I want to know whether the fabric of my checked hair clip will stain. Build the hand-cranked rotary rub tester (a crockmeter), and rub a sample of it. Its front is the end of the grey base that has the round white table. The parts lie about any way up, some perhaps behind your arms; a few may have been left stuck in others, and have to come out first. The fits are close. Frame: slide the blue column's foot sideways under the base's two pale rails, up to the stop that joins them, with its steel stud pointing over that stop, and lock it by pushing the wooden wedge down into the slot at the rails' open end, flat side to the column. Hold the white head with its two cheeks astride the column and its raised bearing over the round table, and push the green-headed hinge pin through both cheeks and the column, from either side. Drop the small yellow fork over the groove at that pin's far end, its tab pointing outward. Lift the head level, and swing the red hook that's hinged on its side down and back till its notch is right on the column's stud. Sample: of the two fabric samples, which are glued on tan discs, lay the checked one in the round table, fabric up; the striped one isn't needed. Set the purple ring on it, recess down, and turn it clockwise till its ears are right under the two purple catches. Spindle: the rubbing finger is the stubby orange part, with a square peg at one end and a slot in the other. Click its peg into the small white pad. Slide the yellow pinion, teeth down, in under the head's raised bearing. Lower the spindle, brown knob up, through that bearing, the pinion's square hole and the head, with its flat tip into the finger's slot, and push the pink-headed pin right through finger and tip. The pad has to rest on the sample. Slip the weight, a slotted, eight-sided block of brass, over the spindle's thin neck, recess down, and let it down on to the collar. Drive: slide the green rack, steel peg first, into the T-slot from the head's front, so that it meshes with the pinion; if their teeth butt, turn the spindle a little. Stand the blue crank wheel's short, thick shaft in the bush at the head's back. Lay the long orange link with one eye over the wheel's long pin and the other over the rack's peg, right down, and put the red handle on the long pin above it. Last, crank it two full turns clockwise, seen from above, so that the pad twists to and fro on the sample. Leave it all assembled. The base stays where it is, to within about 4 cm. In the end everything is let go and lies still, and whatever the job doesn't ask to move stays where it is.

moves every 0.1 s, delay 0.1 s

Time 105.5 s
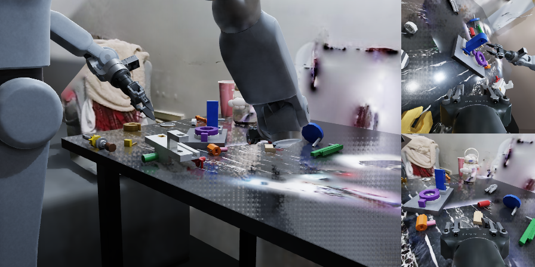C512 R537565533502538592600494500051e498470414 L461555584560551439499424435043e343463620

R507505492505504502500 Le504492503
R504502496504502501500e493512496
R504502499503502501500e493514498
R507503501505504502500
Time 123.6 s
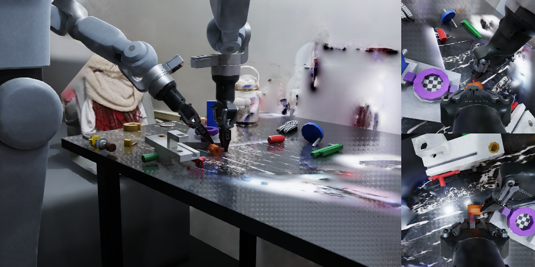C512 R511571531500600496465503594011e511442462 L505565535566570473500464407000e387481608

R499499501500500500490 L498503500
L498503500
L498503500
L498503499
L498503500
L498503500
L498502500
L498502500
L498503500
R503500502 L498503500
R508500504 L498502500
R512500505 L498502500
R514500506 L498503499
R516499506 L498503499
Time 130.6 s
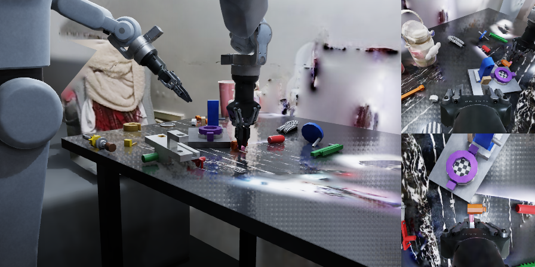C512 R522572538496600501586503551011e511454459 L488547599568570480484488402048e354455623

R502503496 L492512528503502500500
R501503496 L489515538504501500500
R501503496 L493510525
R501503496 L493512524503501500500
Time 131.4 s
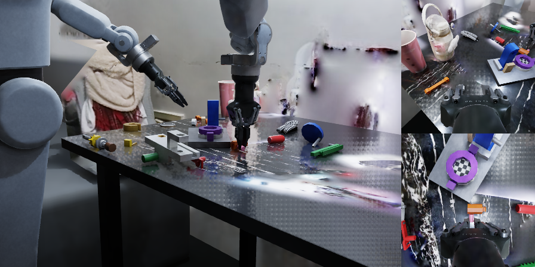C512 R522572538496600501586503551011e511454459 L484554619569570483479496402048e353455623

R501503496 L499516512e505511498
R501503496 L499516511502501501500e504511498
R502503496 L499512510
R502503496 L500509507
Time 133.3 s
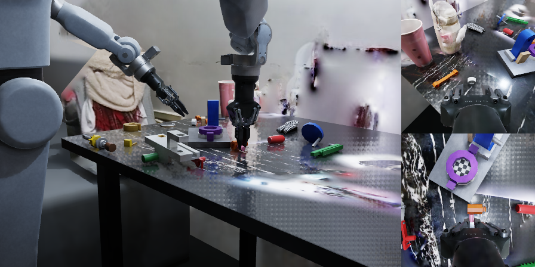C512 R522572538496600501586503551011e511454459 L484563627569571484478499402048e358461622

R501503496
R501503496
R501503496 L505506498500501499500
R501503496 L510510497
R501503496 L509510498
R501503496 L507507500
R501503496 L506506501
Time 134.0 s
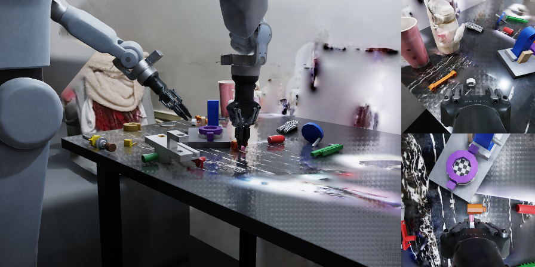C512 R522572538496600501586503551011e511454459 L487567626569570483477499403048e362463621

R501503496 L506506499
R501503496 L506505500
R501503496 L504502500
R501503496 L504502501
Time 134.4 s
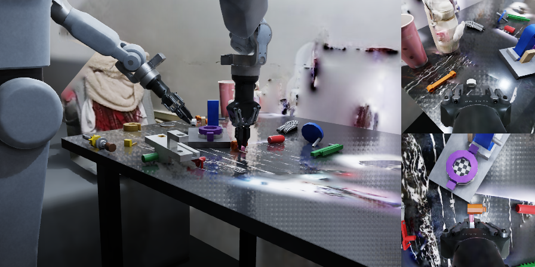C512 R522572538496600501586503551011e511454459 L489569625569570483477499403048e364464621

R501503496 L505503501
R501503496 L505503500
R501503496 L503501500500500499460
R501503496 L501499500500500499460
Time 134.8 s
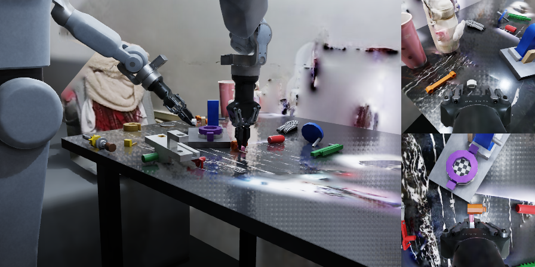C512 R522572538496600501586503551011e511454459 L491570625569570483477500403037e366465620

R501503497 L500499500500500499463
R501503496 L500499501500500500478
R501503496 L500500500500500500478
R501503497 L501499500500500500478
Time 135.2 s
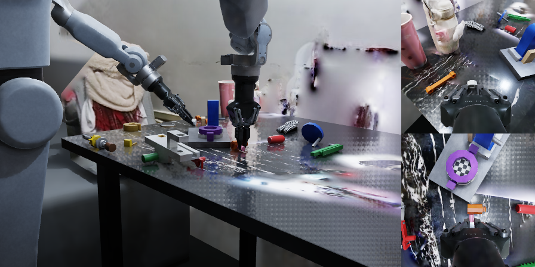C512 R522572538496600501586503551011e511454459 L491570625569570483477500403023e365464620

R501503497
R501503496
R501503496
R501503497
R501503497
R501503496
R501503496
R501503497
R501503497 L500485500501501499490
R501503496 L500471499503503499490
R501502496 L500476495508508498490
R501502497 L499490488512513497490
R501503497 L495501485512514497490
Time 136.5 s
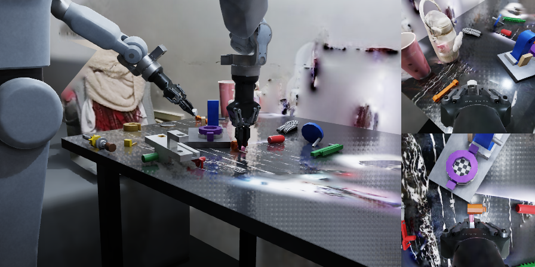C512 R522572538496600501586503551011e511454459 L491562624570570483466511407023e363460622

R501503497 L495501489512513497490
R501502497 L496501490512513497490
R501502497 L496501488512514497490
R501503497 L495501489513514497490
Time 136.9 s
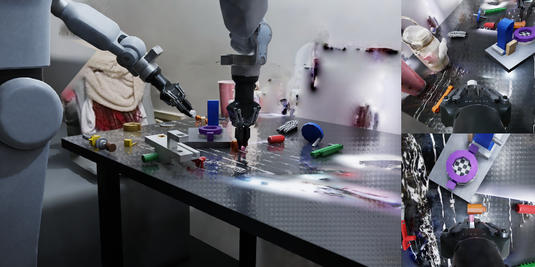C512 R522572538496600501586503551011e511454459 L489562621570570483452528417023e362458622

R501503497 L495500489513514497490e495500500
R501502497 L496500488512514497490e495501500
R501502497 L497500488511513497490
R501502497 L496501488512514497490
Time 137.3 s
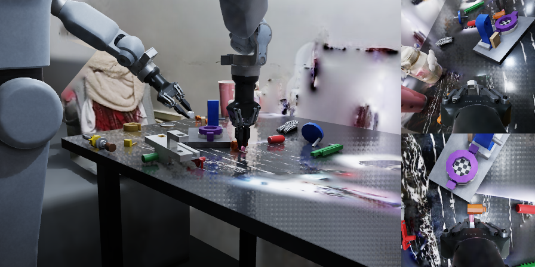C512 R522572538496600501586503551011e511454459 L488562618569570482438545435023e361457622

R501502497 L495501489512514497490
R501502497 L496501489512514497490
R501502497 L496500488512514497490
R501502497 L496500488512514496490
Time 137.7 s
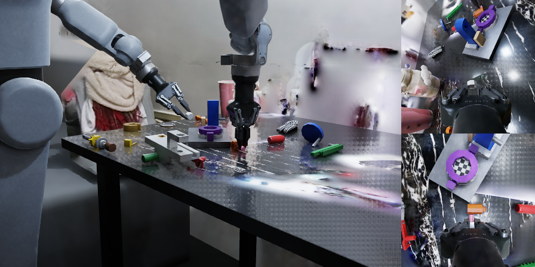C512 R522572538496600501586503551011e511454459 L487562614569570481429558459023e361456623

R501502497 L495501488512514496490
R501502497 L494502488512513497490
R501502497 L495500488512514497490
R501502497 L496500488512514497490
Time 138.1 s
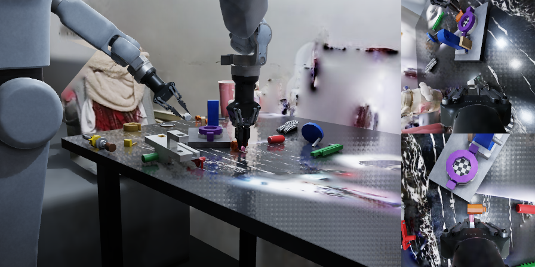C512 R522572538496600501586503551011e511454459 L485562610569570481427567486023e361454623

R501502497 L495501489512514497490e496501500
R501502497 L495501488511514497490e495502500
R501502497 L496500488511513496490
R501502497 L496500488512514496490
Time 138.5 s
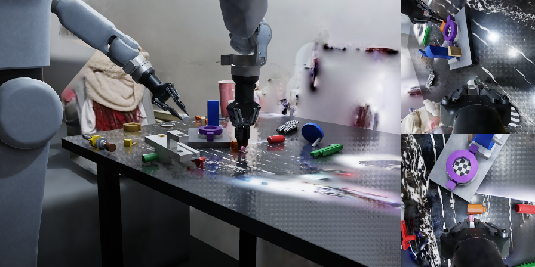C512 R522572538496600501586503551011e511454459 L484562607568570480431571514023e360453623

R501502497 L494502487512514497490
R501502497 L495501488511514497490
R501502497 L495501488511514496490
R501502497 L495501489512514496490
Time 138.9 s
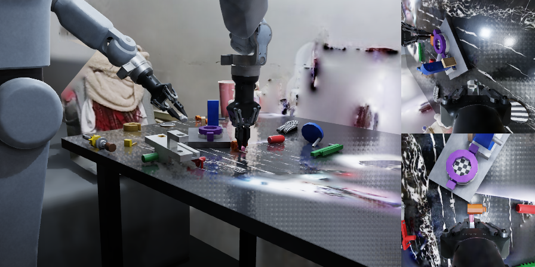C512 R522572538496600501586503551011e511454459 L483562603568570479442569544023e360452623

R501502497 L495501488512514497490
R501502497 L496500488511514497490
R501502497 L496500487511514496490
R501502497 L495502488512514496490
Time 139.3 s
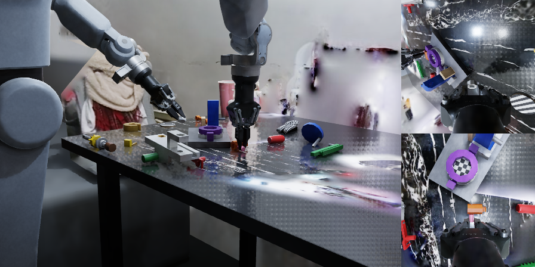C512 R522572538496600501586503551011e511454459 L482562600568570478458562566023e361450624

R501502497 L495502487512514496490
R501502497 L495501487511514496490e498501500
R501502497 L495501487511514497490e497501500
R501502497 L495501489511513497490
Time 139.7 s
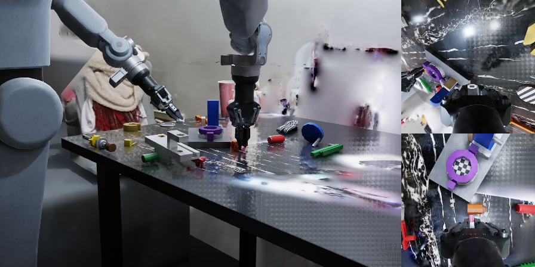C512 R522572538496600501586503551011e511454459 L481563596568570477474551582023e361449624

R501502497 L496500488512513496490
R501502497 L495501488512514496490
R501502497 L494501486511514496490
R501502497 L495501488511514496490
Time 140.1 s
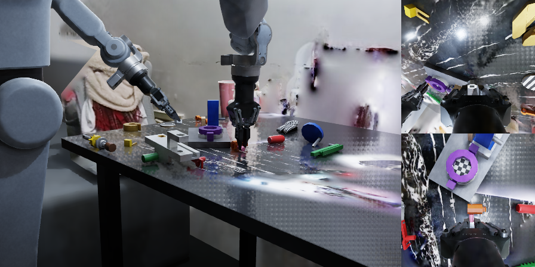C512 R522572538496600500586503551011e511454459 L479562593568570477497533594023e362448624

R501502498 L494502487511514497490
R501502498 L495501488512514496490
R501502498 L495501488512514496490
R501502498 L494502488511514496490
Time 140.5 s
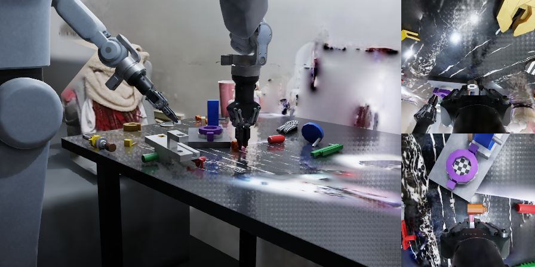C512 R522572538496600500586503551011e511454459 L478562589567570476516518597023e363446624

R501502498 L495502489511514496490
R501502498 L495507492507509498490
R500502498 L497509494503504499490
R500502498 L497510497502502500490
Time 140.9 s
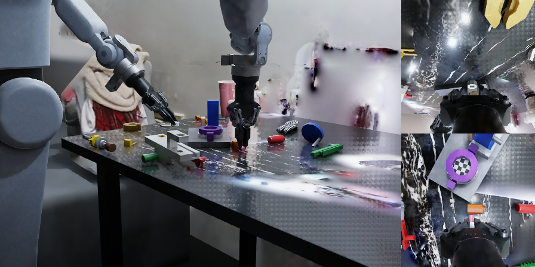C512 R522572538496600500586503551011e511454459 L477563585567570474533503594023e365445624

R501502498 L497510499502502501490
R500502498 L498510499502502500490e500507499
R500502498 L497510499502502500490e499508499
R501502498 L497508499
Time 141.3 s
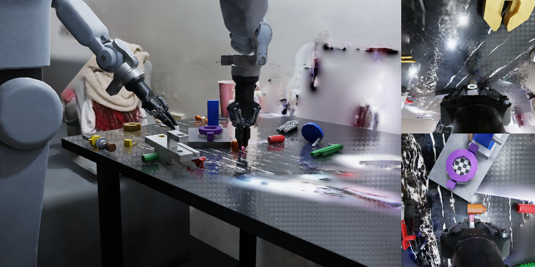C512 R522572538496600500586503551011e511454459 L477567585566570474536500593023e366447623

R500502498 L499504501
R500502498 L499502499
R500502498
R500502498
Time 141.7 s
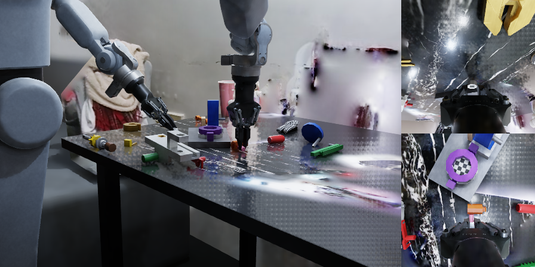C512 R522572538496600500586503551011e511454459 L477568585566571475535500594023e367448623

R501502498
R500502498
R500502498
R501502498
R501502498 L499504499
R500502498 L500507500
R500502498 L500506501
R500502498 L500506503
R500502498 L500507502
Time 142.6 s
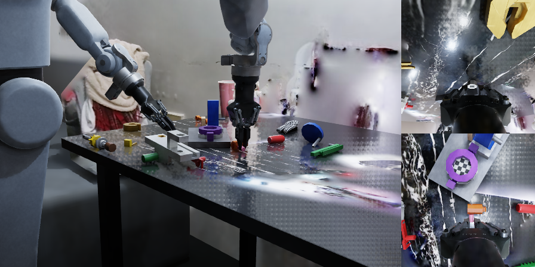C512 R522572538496600500586503551011e511454459 L476570584566571474536500593023e367449623

R500502498 L500507502
R500502498 L500500500
R500502498 L500500500500500500490
R500502498
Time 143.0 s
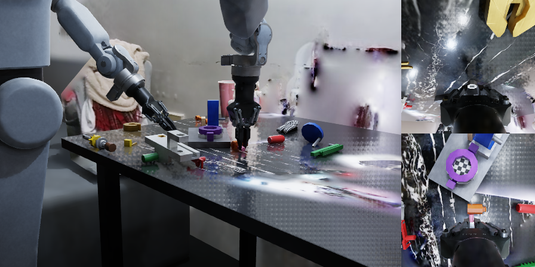C512 R522572538496600500586503551011e511454459 L478570584567570474536500593023e368450623

R500502498
R500502498
R500502498
R500502498
R500502498
R500502498 L499501500500500500516
R500502498 L500500500500500500516
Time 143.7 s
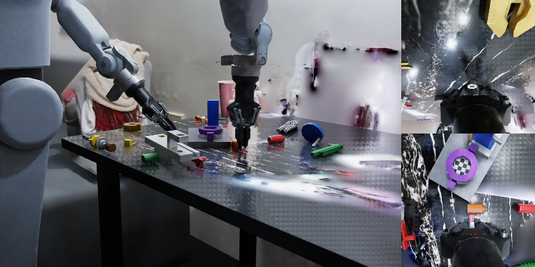C512 R522572538496600500586503551011e511454459 L478570584567570474536500593024e368450623

R500502498 L500500500500500500514
R500502498 L500500501
R500502498
R500502498
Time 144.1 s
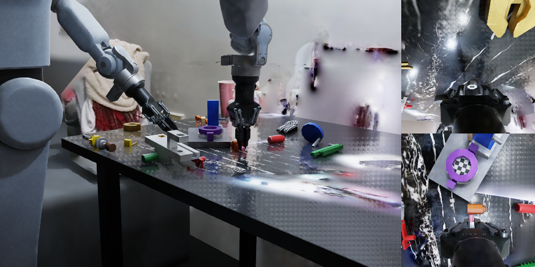C512 R522572538496600500586503551011e511454459 L478570584567570474536500593038e367450623

R500502498
R503497494 L491487501
R505491490 L483475502501499500500
R505491492 L487480499
R501490499502495501490 L504489482502499499508
R497490500502491503490e502482500 L517493475505498498508
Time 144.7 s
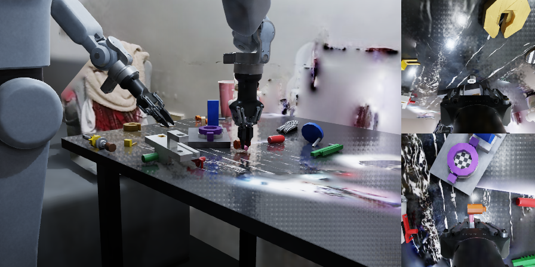C512 R523570534495600500585504552011e511452457 L474564586568570477534498594039e362446624

R499488499502490503490e502480500 L523489465504499497506
R502490500502493500490 L514493476
R499491501502492501490 L514494477501500500500
R497491500503489503490 L519494477503499500500
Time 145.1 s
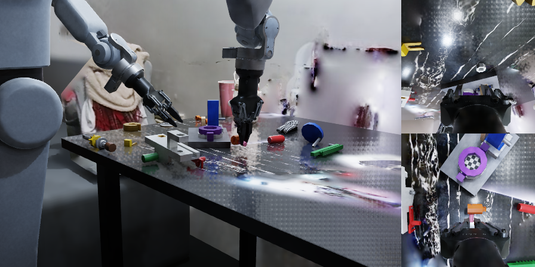C512 R522567533492600501578505563011e512447456 L481561576570569482532492594046e369448623

R498489501503489503490 L524488467502500498500e521511495
R500492500502493501490 L513493478e511510497
R499492501503493501490 L513494478500502500500
R497490501503490502490 L519493476500503501500
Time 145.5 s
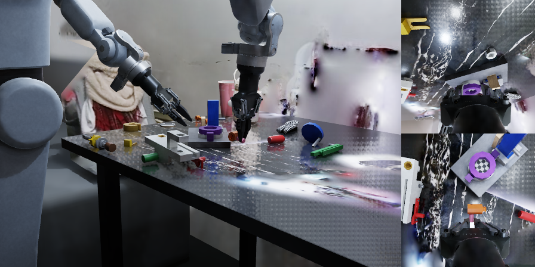C512 R521565533488599503568506573011e512445455 L488559567571569484532489594046e377450621

R498489500503489503490e500490496 L525490471500503500500
R499492502503493502490 L517493484
R500492500503493501490 L516493482498504500500
R498490500504490502490 L519493478497506501500
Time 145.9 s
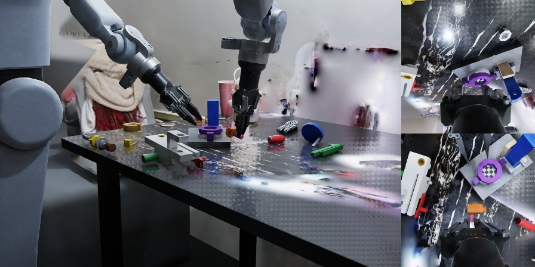C512 R520562532485599505558505581011e512442453 L495556557570569481536490593046e385451619

R497489500504490502490 L524490476497506501500e518503493
R499492501503493501490 L517493485498504501500e511504495
R499495501501497501490 L513495488498503501500
R500497502 L512496487497504501500
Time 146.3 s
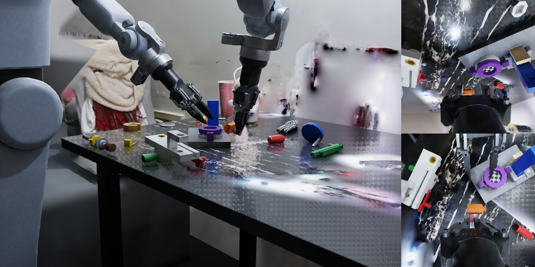C512 R519559531482598507548503587011e512441451 L502553548567569473543494590046e391451616

R501497503 L513495486497504501500
R500497503 L511495492498503501500
R500498503 L509495493
R500498503 L507497495499501500500
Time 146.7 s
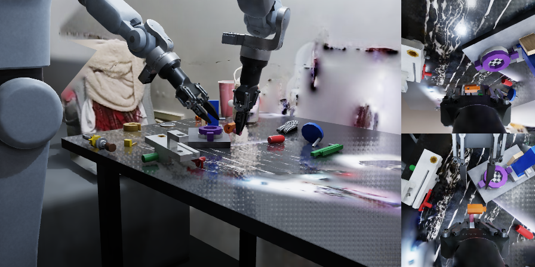C512 R519559531481598507548503588011e512441451 L506552543564569467548498587046e395451615

R500497503 L506497494499502500500
R500497503 L506497495499502500500
R500498503 L506496495499502500500
R500498503 L506497495499502500500
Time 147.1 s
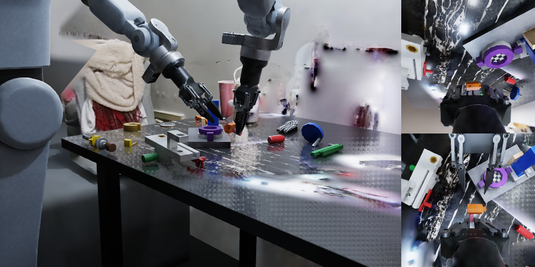C512 R519559531481598507548503588011e512441451 L508551541562569464551499586046e397451614

R500497503 L505497497
R500497503 L503498499
R500498503 L502498500
R500498503 L501498499
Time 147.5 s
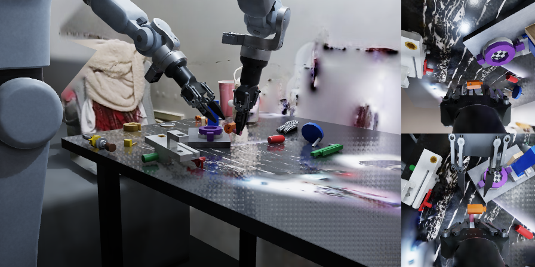C512 R519559531481598507548503588011e512441451 L509551540562569463552500585046e398451613

R500497503
R500497503
R499498503
R499498503
R500498503
R500497503
R500497503
R499498503
R499498503
R500498503
R500497503
R500497503
R499498503
R499498503
R500498503
R500497503
R499497503
R499498503
R500498503
R500498502
R500497503
R500497503
R495498499503505502490 L499501499495493501494
R491499496505510505490 L498501498491487502494
R489500492505512506490 L494502496489486503500
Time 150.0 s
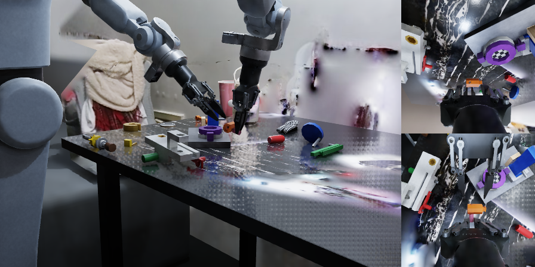C512 R518559531480597510552502585011e512441448 L510550540564568464546504589043e397453613

R488500493505511507490 L496500496488487502500
R487499494505511507490 L497500497488486502500
R489499493505512507490 L496502497489486502500
R493498496503507504490 L495501495488487501500
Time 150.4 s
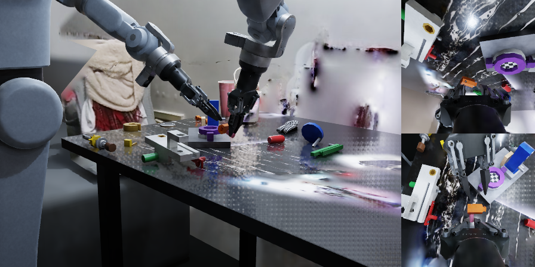C512 R514560528473594520566503575011e511444438 L508551539569564467526521594041e392460614

R498498499 L495501496488487501500
R499497504 L495502497488487502500
R500497504 L496500496487487501500
R500497503 L496501497487487501500e486522497
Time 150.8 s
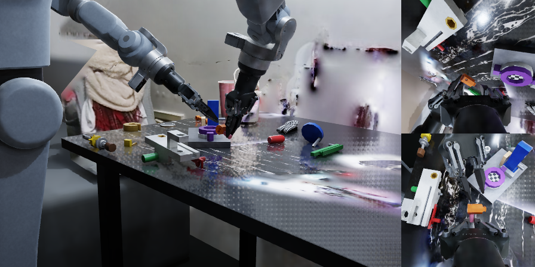C512 R512560526472593522569503572011e511445435 L507551537574560470507538592041e388467614

R500497503 L496502497487487501500
R501498502 L497501497487487501500
R501498502 L496501498487487501500
R501498502 L496501498487488500500
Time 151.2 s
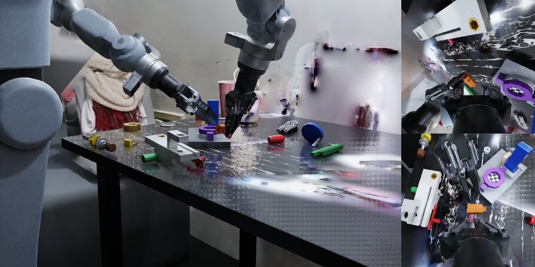C512 R512560527472593523569503572011e511445435 L506551536579555474487556582041e382476612

R501498502 L495502497486488500500
R501498502 L496502497486488500500
R501498502 L496501497486489500500
R501499502 L496501498486489500500
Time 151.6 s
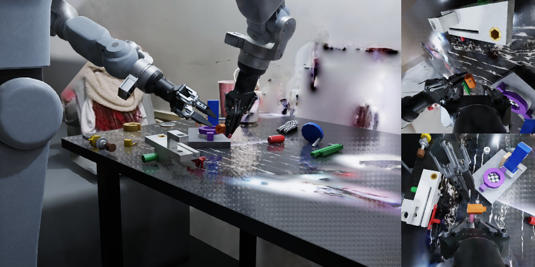C512 R512560527472593523569503572011e511445435 L504551535583550477475571565041e378483610

L496501499486488500500
L496501497485489499500
L496501497485489499500e481525487
L496502499486489500500e479526485
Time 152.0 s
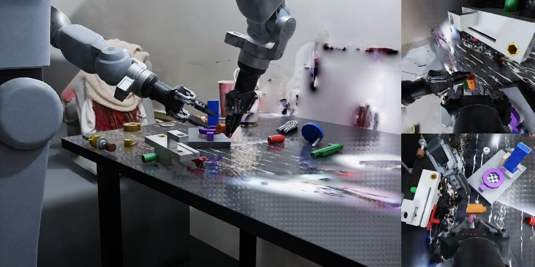C512 R512560527472593523569503572011e511445435 L503551534587546481467582546041e373490607

L496501498485489499500
L498500499491494499500
L498502499
hold
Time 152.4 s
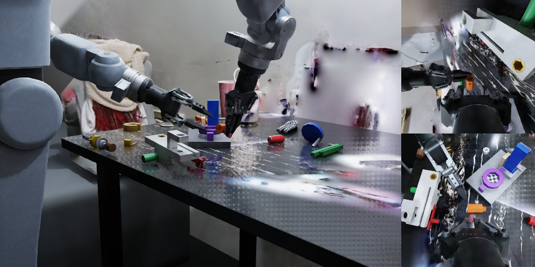C512 R512560527472593523569503572011e511445435 L502552533589543484463588529041e368497602

hold
hold
L507503499
L513505497
L514505497
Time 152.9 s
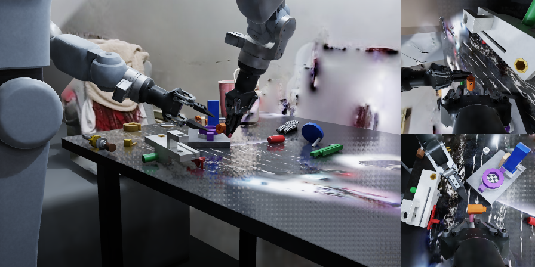C512 R512559527472593523569503572011e511445435 L504552532589543483463588529041e369498601

L512505500499500500500e502510490
L510505501e499511490
L508506502
L507505500
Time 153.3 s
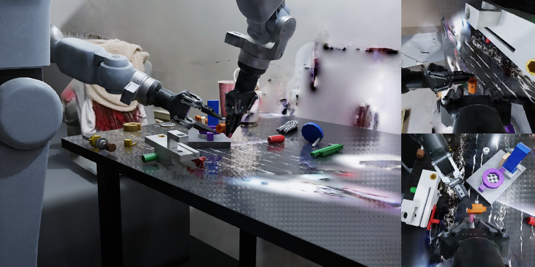C512 R512559527472593523569503572011e511445435 L508554532589542483463589528041e370501598

L504504500
L504503500
L506503500e500507492
L506503499e499508492
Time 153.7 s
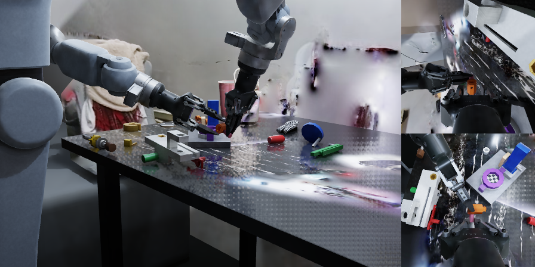C512 R512559527472593523569503572011e511445435 L510555531589542483463589528041e371502597

L502504501500499500460
L500502501501500500460
L500501501501500500472
L501501501500500500477
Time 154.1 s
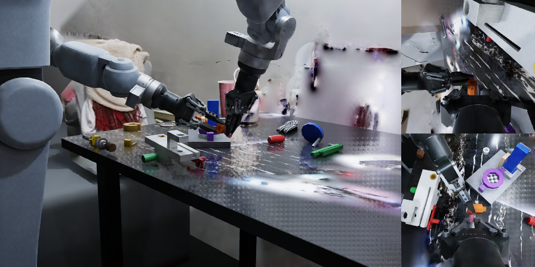C512 R512559527472593523569503572011e511445435 L511555531589542483463589528023e371503595

L500501500500500500477
L500501500500500500477
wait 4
R502501497
R504503495
R506504494
R508506492
